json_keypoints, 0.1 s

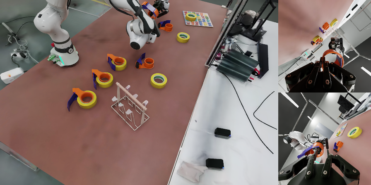R 462 -17 228, -3 100 -1, 58 1 -82, 41. L 395 81 222, -2 -99 -11, 75 -9 65, 8. Camera 851 -1134 873, -22 55 -80, 89 45 6
{"right": {"points": [465.8, -137.3, 228.2, 444.5, -17.8, 252.6, 479.9, -17.0, 202.4]}, "left": {"points": [398.3, 200.0, 235.2, 406.0, 79.5, 231.1, 385.0, 82.0, 212.9]}}

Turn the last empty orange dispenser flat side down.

{"right": {"points": [465.7, -137.4, 228.2, 444.4, -17.8, 252.8, 479.9, -17.1, 202.3]}, "left": {"points": [406.3, 192.0, 237.3, 419.7, 72.5, 243.3, 402.8, 71.8, 231.6]}}
